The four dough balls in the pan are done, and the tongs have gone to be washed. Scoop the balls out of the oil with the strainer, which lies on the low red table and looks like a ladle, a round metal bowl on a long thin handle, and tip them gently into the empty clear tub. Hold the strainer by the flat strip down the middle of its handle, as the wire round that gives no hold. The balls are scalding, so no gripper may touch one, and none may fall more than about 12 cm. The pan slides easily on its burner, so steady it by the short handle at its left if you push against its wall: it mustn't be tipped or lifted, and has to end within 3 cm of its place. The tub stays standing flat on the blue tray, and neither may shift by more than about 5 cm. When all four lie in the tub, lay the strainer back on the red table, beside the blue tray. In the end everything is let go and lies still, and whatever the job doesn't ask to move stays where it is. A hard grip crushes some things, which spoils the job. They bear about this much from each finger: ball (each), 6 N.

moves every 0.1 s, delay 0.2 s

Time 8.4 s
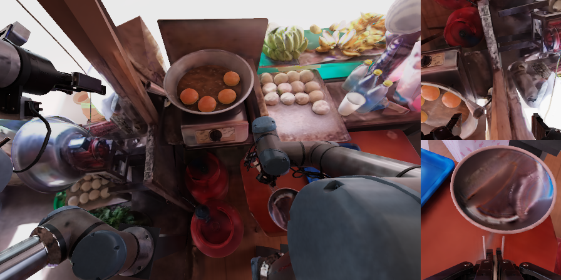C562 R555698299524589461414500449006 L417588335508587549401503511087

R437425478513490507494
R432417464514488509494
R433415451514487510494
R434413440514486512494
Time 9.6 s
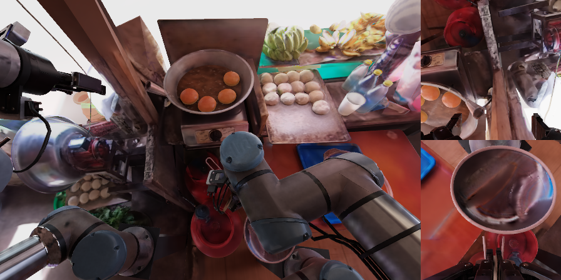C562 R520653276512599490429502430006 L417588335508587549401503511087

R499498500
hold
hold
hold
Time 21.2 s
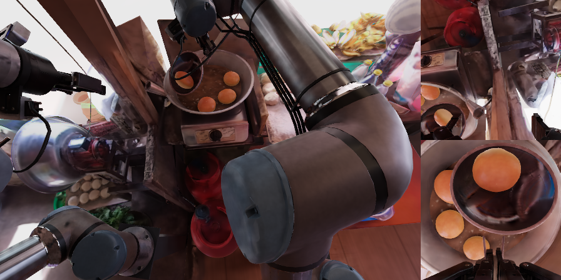C562 R492610398518594528443487581006 L417588335508587549401503511087

R500477500
R500476500
R501476500
R501477500
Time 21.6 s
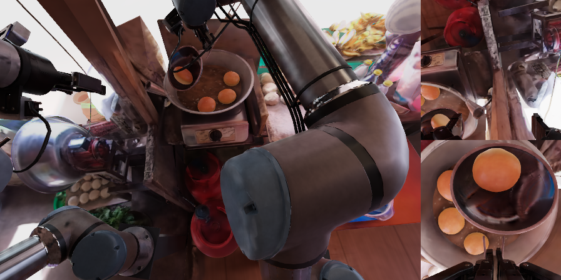C562 R492604398518594528443487581006 L417588335508587549401503511087

R501477500
R501477500
R500477500
R500476500
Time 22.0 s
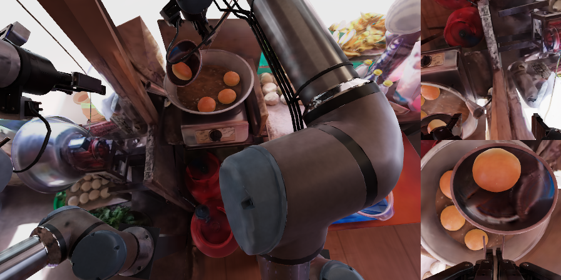C562 R492599398518594528443487581006 L417588335508587549401503511087

R500475500
R500477500
R500477500
R501477500
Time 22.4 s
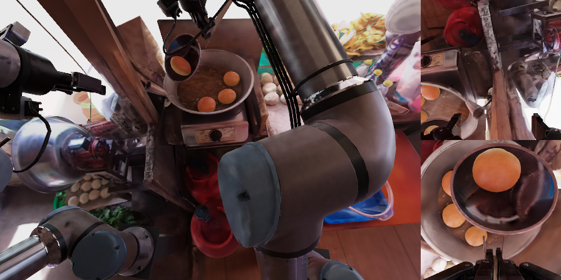C562 R492593398518594528443487581006 L417588335508587549401503511087

R501483500
R501488500
R501493501
R500497501
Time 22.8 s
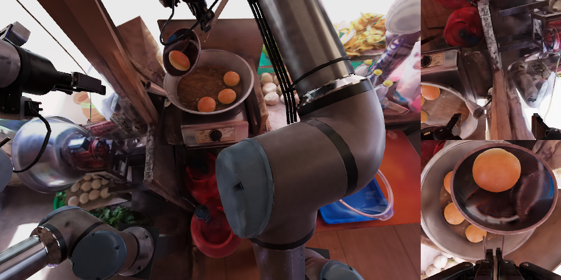C562 R492588398518594528443487581006 L417588335508587549401503511087

R500498501
hold
hold
hold
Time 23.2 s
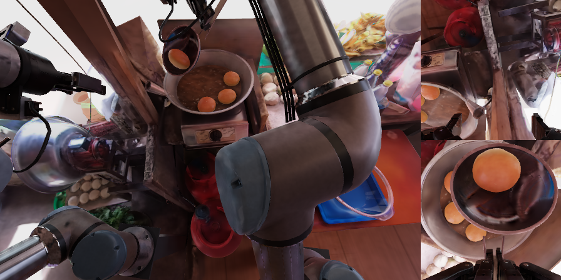C562 R492587398518594528443487581006 L417588335508587549401503511087

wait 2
R505501501500501499494
R519504505500502499494
R540508510499504498494
R566513515499507498494
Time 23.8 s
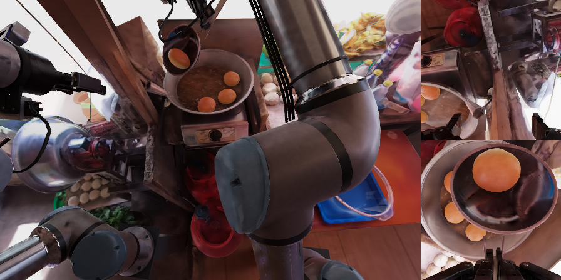C562 R492586398519594528443487581006 L417588335508587549401503511087

R595515517498509497494
R623522517497512497494
R602518512498510497494
R620523506497512497494
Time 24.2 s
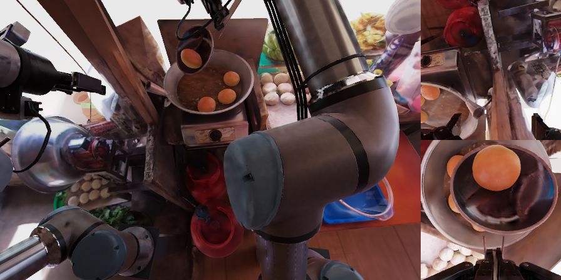C562 R507590402522594526447489584006 L417588335508587549401503511087

R638529497497514497494
R614524495497511497494
R635531484496513497494
R600523485497510498494
